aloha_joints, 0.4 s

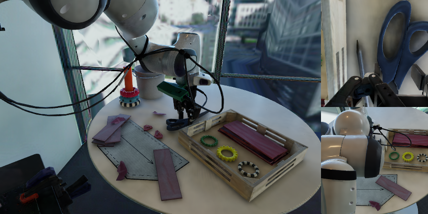R joints -7 54 16 -81 -18 132 18, 719 58 17, -1 -2 -100, 3 100 -2, 51. Camera 202 -431 463, 54 69 -47, 78 -62 -1
[-0.129, 0.936, 0.276, -1.420, -0.321, 2.311, 0.312, 0.59]

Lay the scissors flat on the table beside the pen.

[-0.137, 0.959, 0.287, -1.395, -0.322, 2.319, 0.276, 0.12]
